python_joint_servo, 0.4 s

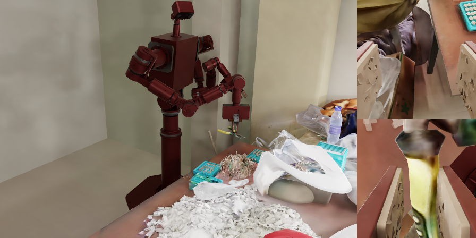R joints 154 -105 -106 -60 6 119 88, 461 -115 139, 0 0 -100, -90 -43 0, 15. L joints 63 105 -37 -121 20 103 -25, 422 137 260, 72 -26 -64, -34 -94 0, 37. Base. Head -34 57. Camera 1003 -1876 863, -42 84 -34, 89 45 0
right.servo_j([2.687, -1.828, -1.841, -1.049, 0.110, 2.080, 1.538])
right.gripper.move(0.015)
left.servo_j([1.093, 1.825, -0.646, -2.117, 0.341, 1.794, -0.443])
left.gripper.move(0.037)
base.move(0.000, 0.000, 0.000)
head.move(-0.595, 1.000)

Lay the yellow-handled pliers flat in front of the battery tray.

right.servo_j([2.692, -1.835, -1.848, -1.043, 0.114, 2.079, 1.550])
right.gripper.move(0.000)
left.servo_j([1.090, 1.825, -0.637, -2.108, 0.338, 1.793, -0.458])
left.gripper.move(0.036)
head.move(-0.593, 1.000)
